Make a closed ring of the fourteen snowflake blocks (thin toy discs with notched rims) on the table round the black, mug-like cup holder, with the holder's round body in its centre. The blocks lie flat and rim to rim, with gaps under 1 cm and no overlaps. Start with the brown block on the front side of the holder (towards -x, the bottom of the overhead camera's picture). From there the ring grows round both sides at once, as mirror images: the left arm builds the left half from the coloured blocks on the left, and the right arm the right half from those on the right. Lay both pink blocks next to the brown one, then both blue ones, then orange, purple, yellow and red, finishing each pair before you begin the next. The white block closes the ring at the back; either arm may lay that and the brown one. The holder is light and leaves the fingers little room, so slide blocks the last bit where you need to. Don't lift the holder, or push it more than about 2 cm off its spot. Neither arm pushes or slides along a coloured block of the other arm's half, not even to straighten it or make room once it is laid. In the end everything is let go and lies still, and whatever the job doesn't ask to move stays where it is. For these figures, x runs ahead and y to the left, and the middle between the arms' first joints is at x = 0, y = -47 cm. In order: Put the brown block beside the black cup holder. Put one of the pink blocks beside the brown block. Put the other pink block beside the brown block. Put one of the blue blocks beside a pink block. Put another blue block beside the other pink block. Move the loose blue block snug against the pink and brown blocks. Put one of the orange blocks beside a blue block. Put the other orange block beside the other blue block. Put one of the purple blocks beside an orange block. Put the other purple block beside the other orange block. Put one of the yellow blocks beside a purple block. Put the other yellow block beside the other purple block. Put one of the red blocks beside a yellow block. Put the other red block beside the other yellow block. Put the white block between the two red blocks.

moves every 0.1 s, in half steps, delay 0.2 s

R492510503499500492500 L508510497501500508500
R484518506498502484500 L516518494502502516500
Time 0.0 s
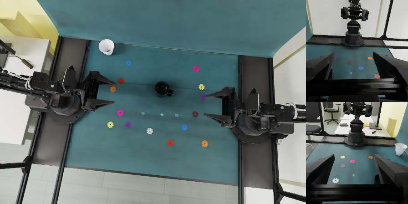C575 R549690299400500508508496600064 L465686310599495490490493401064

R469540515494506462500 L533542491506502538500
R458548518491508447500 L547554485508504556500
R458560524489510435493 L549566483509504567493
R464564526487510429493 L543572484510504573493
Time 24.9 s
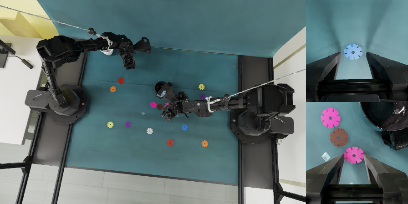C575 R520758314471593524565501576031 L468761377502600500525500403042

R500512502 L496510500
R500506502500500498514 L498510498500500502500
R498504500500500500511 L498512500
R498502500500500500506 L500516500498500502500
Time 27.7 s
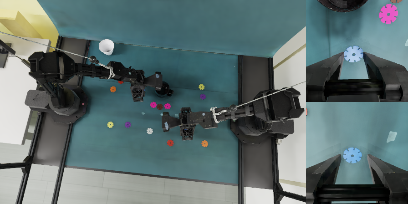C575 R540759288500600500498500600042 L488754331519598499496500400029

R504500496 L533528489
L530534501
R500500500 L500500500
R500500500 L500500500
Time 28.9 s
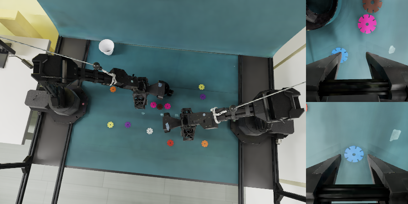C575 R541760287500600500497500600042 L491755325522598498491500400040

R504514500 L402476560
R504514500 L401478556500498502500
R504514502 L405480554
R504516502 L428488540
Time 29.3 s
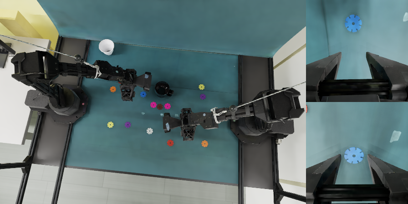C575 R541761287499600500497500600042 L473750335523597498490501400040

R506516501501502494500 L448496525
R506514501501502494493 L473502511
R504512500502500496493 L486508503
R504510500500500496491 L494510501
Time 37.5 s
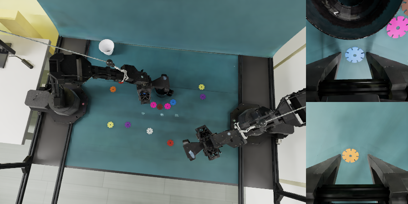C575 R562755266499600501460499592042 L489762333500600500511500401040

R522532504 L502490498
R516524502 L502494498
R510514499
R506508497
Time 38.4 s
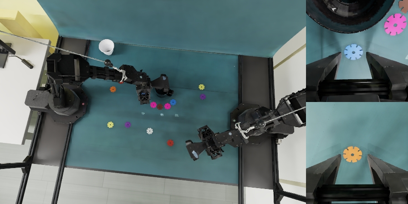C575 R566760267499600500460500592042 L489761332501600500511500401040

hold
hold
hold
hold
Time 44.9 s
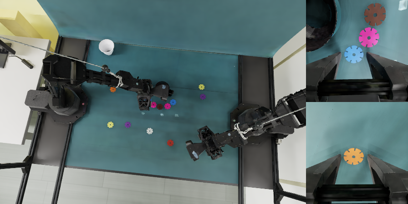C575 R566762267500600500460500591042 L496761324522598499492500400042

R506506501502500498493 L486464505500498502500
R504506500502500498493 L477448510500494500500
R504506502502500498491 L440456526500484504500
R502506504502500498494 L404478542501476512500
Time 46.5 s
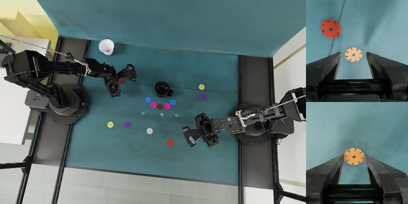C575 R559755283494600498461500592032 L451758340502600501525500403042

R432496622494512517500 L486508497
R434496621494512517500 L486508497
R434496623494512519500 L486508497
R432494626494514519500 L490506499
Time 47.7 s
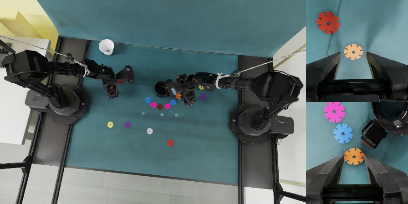C575 R534759328474596492472501596032 L449761339501600500526500403042

R492494505
R492492503
R492492503
R492492503
R496494502
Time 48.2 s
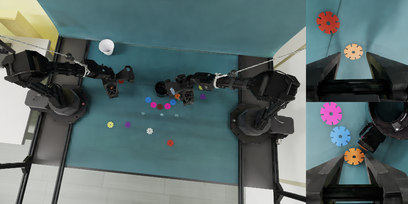C575 R533760328474596492473501596032 L449761339501600500526500403042

hold
R498496502
R498496502
R498496504
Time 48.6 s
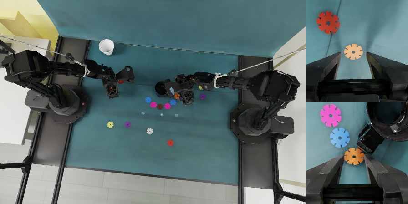C575 R533759328473596492472500596032 L449761339501600500526500403042

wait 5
R500506500 L498504502
R498514500 L494508503
R498514500 L496508502
R502516500 L498510502
R504514498498500498514 L498508502
R504512498498500498510 L498504502
R506512497498502496505 L498504502
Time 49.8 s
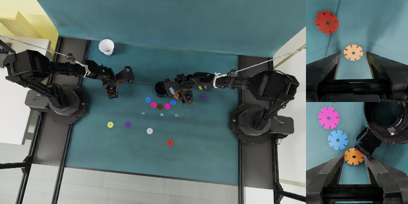C575 R532760329472596492472499596034 L448762339501600500526500403042

R506510499
R506498499500502498500
R506482499 L500502502
R516468500502510498500 L500502502500500500493
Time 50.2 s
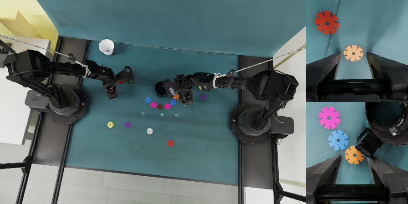C575 R532760329472596492472500596042 L448762339501600500526500403042

R526456501502518496500 L500504502500500500493
R563466504503540486500 L500504500500500500492
R597484504504558476500 L502504498500502500494
R619494508501570470500 L500504498500502502492
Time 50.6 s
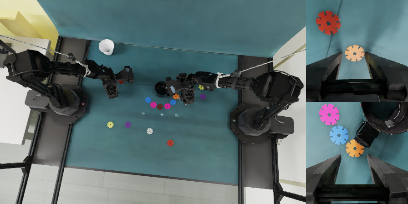C575 R537755329476597495485501599042 L448762340501600501526500404035

R630496509499576466500 L500504498500502502494
R613498508495564470500 L500490498500500500495
R595500506496552476500 L500476498500500500495
R566514497497528486500 L514458497502508498495
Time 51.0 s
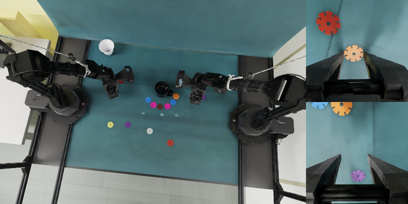C575 R554755330491600501526501597042 L448762340501600501526500404032

R547530487499512492500 L532446497501514494505
R533532485 L574454492503534486500
R525528485 L601470486504548481500
R517518490 L625482479502560480500
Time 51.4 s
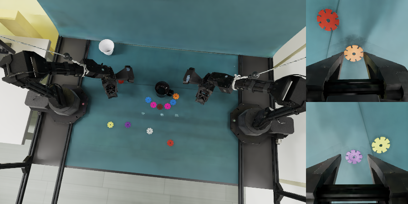C575 R565758329499600500543500590042 L451757339502600500518500402032

R511512493 L634488478500564478500
R507508493 L636490478498564478500
R508506495 L640488478496564478500
R508506495 L619488480496552482500
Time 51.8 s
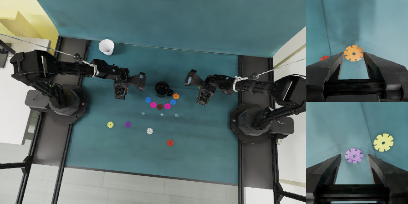C575 R566759329499600500543500590042 L471756335512599497478499402032

R506504495 L597486484496540484500
R504502496 L571496491497522488500
R502502496 L554506496499510492500
L542510498499504494500
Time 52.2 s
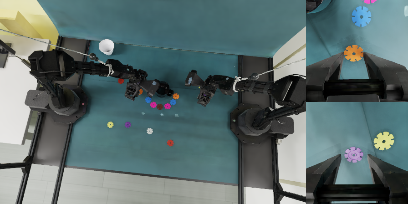C575 R567760328500600500543500590042 L486757333517598491454499411032

L536508498499502494500
L528500497499502494500
L522490496501502494500
L518484496501500494500
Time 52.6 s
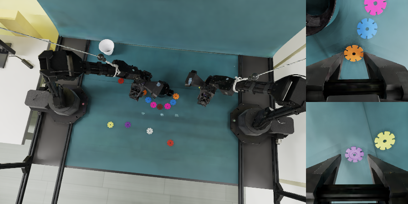C575 R567760328500600500543500590042 L490761333516598489452498412032

L520484496501502492500
L518484496501502494500
L518482496501500494500
L514486497
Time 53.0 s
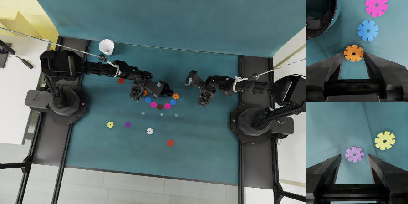C575 R567760328500600500543500590042 L491761333517598490452499412032

L510488499
L504492500
L504492502
L502494502
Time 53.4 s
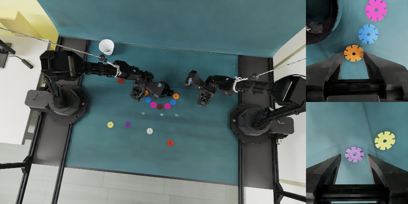C575 R567760328500600500543500590042 L492760333518598490452500412032

L502494500
L502496500
hold
hold
hold
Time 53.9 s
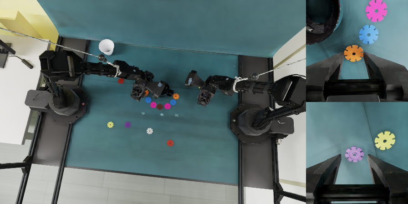C575 R567760328500600500543500590042 L492760333519598490452500412032

hold
R502504500 L500508498
R506506499 L500516496498500502500
R504508500 L498516496
R504512500 L496518496
R502508500 L496516498498500504514
R502506502 L496516496498500504511
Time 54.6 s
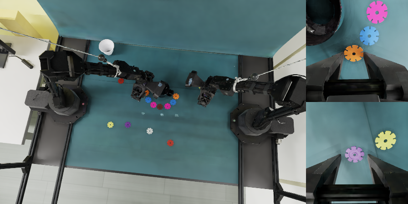C575 R568761328500600501543500590042 L493760333520597490452501412032

R502504502 L496516498498500504506
R502506500 L494516497
R502506502 L498498498
R502506502 L496484498500502500500
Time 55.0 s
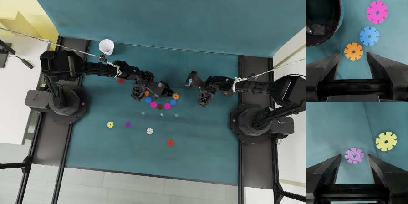C575 R568762328500600501543500590042 L493761333519598490452500412042

R502506500498500498493 L493466487502500500500
R502506500498500498493 L489452471502498502500
R504506502498500498491 L473460428505496506500
R502506502500500498494 L455478396507494511500
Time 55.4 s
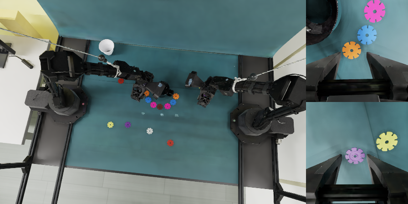C575 R568762328500600500543500590038 L492759331518598490453499412042

R502506502500500498492 L442490367510494515500
R502506504500500498494 L431498358510496517500
R502492502500500500495 L430498364510496517500
R504478502 L433498374508494517500
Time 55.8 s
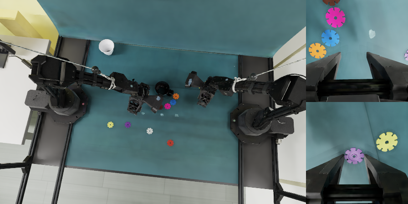C575 R568762328500600500543500591031 L484755309510599495459499409042

R494460505500492502500 L448500409507496513500
R481446510502484504506 L463500437505498510500
R457456516503464508500 L472514479
R438472520503446510500 L472528503
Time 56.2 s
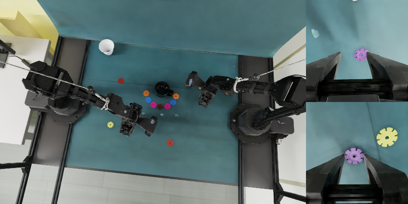C575 R568758327501600499539500592031 L475755290502600498461499408042

R424484522503432510500 L471534513
R420492522503428510500 L469534515
R418494522501428508500 L479524514
R416492523499428510500 L487514511
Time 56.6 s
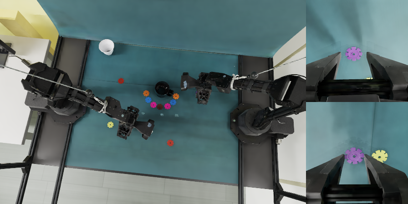C575 R558755331497600500500500600031 L472759290502600498461499408042

R416494523499426508500 L489508509
R416492523499426508500 L489510509
R427492517497440508500 L489510509
R441492514497454506500 L489510509
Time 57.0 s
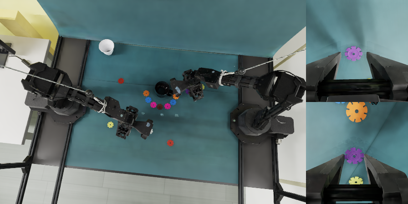C575 R546755334494600497459500591031 L471759290502600498461499408042

R455504515499476506500 L491506507
R463516514500490504500 L496504504
R471520513 L496502504
R473514511
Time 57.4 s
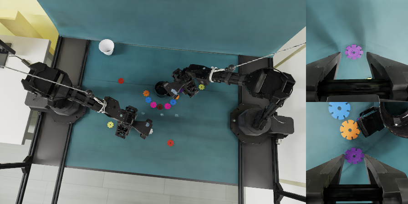C575 R537758337493600494438501578031 L470760290501600499461500408042

R479504508
R484496506
R488490505
R488490505
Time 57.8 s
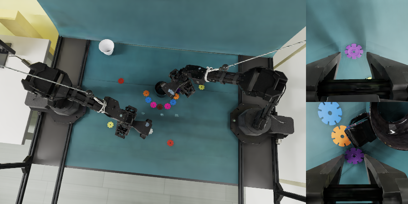C575 R535761338494600494437501578031 L470760291501600499461500408042

R488490503
R490490505
R492492503
R496494502
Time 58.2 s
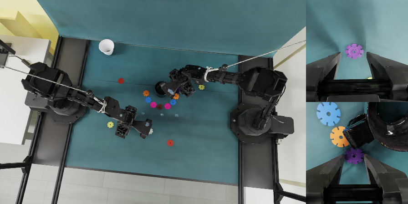C575 R535761338493600494437500578031 L470760291501600499462500408042

R498494500
R498496500
R498496500
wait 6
R498506500 L498504500
R500512500500500500500 L496506498
R500514502 L496510498
R502514500 L496512498
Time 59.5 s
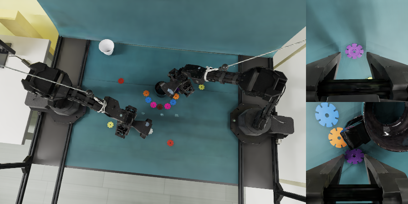C575 R533760338491599494437499578031 L470761291501600499462500408042

R504516498498502496514 L496512498
R504514498498502496511 L498510498
R506514497498502496506 L498510500
R506512499 L498510500
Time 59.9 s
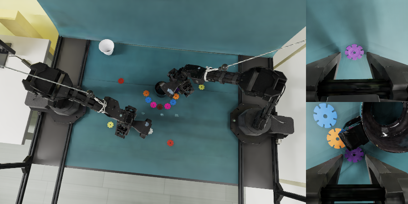C575 R533760338491599494437499578041 L469762291501600499462500408042

R506500497 L498508498
R504484500500500500500 L498508498
R508464503500508502500 L500508498502500502493
R515450507502518502500 L498508498502502502493
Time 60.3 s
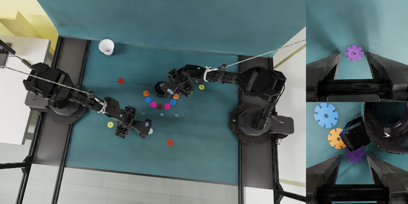C575 R534761338493600493437500577041 L470762291501600499462500407042

R535458512502542500500 L498508498500502502491
R556478516504560496500 L498508498500502502494
R575492523503574494500 L498508496500500502492
R581496524503578494500 L498508496500500502494
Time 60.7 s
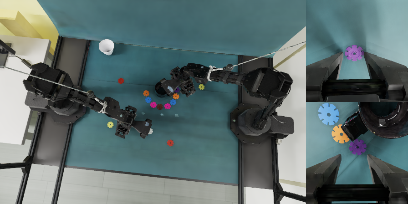C575 R538755338492600496455501589041 L470762291501600500462500407032

R581494524503580494500 L498490498500502500500
R581496522501582492500 L498474496
R581498522499582492500 L503458510500506498500
R583498522499582492500 L514442521497508494506
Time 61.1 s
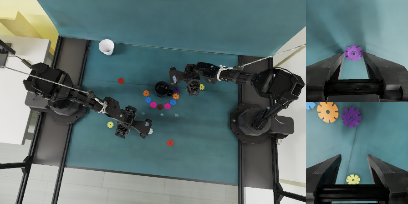C575 R550755341496600500504500600041 L469762291500600500462500407031

R570500517499564494500 L534454555497518492500
R558502514499550494500 L549470585497524490500
R544516500500528496500 L557482609495528488500
R537528486500512498500 L562484618495530488500
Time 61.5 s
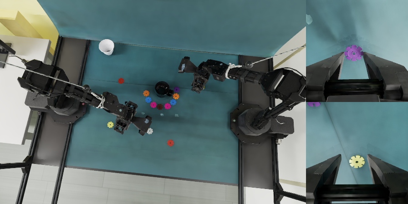C575 R561755344499600500545501589041 L471757300500600500452500412031

R531532485 L563488620495532488500
R527528487 L563492620495532490500
R517516494 L561494620495532492500
R514508497 L561494622495532492500
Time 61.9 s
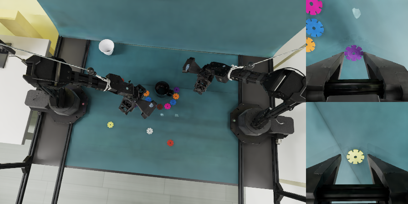C575 R565759342500600500549500587041 L480755321505600496434500425031

R512504499 L550494595495524494500
R510504499 L542492572495518494500
R510502501 L536506539498510496500
R510502501 L536518516500504496500
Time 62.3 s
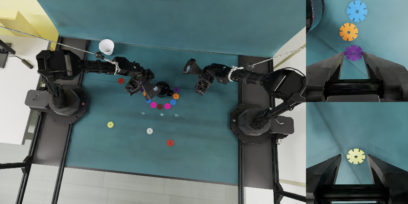C575 R565760342499600500549500587041 L488755339506599492423500437031

R508502499 L533522507
R506500499 L532518503
R504498502 L524506502
L518498498
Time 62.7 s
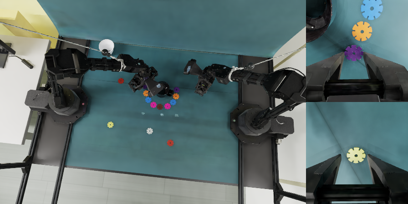C575 R566760341500600500549500587041 L491759341506599492422499438031

L516492498
L514490497
L512492497
L514490499
L510492499
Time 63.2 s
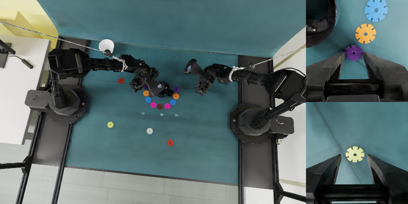C575 R566760342500600500549500587041 L492761342506599492422500438031

L508494497
hold
hold
hold
